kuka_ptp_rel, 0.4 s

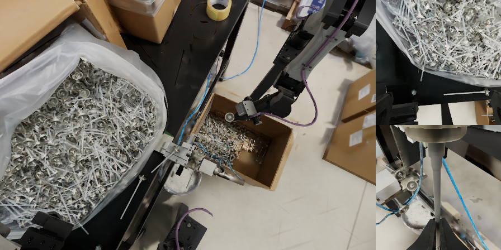R joints 96 115 40 35 38 25, 58 -32 29, 55 66 -51, 78 -62 4, 3. L joints 14 74 91 -78 6 10, 278 499 313, 48 0 -88, 3 -100 1, 90. Camera 88 232 783, 13 -20 -97, -84 -54 0

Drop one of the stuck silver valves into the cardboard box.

R: PTP_REL {A1 -0.10, A2 -6.63, A3 -5.25, A4 -1.99, A5 -2.62, A6 -0.24}
R: GRIP(0.0)
